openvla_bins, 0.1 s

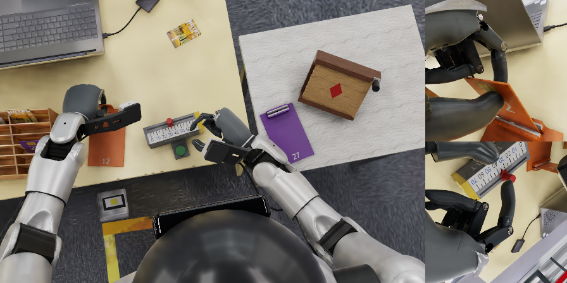R -44 -16 1111, -91 14 39, -21 -97 -13, 21, tips 48 114 102, 42 137 120, 16 103 60, 2 115 66, -20 114 63. L -279 -87 1216, 4 15 99, 0 99 -15, 0, tips 58 -133 89, 44 -136 105, 21 -111 51, 1 -118 56, -19 -119 55. Camera 1260, 0 -16 -99

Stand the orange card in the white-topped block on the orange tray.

128 128 128 128 128 128 69 128 128 128 128 128 128 128 128 128 128 128 128 128 128 128 128 128 129 128 128 128 0 128 128 128 128 128 128 128 128 128 128 128 128 128 128 128
